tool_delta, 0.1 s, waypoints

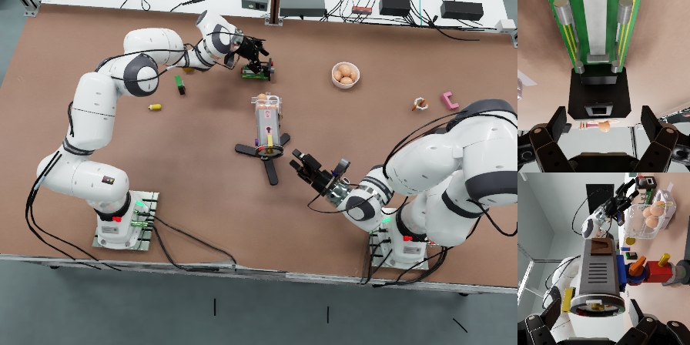R 126 1061 470, -74 -1 68, -1 100 0, 88. L 52 1204 974, 72 69 -3, 8 -3 100, 88. Camera 1276, 1 93 36, 100 -1 0

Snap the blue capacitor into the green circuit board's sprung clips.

R500500500500499500501 L503494468503507515465
